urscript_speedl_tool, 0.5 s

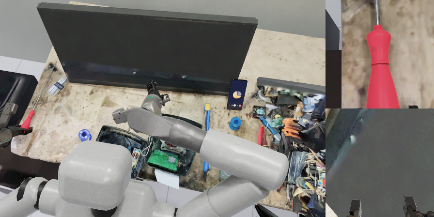R -19 851 535, 10 66 75, -47 -63 62, 43. L -640 1220 563, 11 80 58, 98 0 -18, 47. Camera 1237, 0 88 48, 100 0 0

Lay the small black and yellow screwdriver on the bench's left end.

speedl(in_tool([0.000, 0.000, 0.000, 0.00, 0.00, 0.00]), a=5) # right
rq_move(101) # right
speedl(in_tool([0.019, -0.001, -0.027, 0.00, 0.00, 0.00]), a=5) # left
rq_move(88) # left
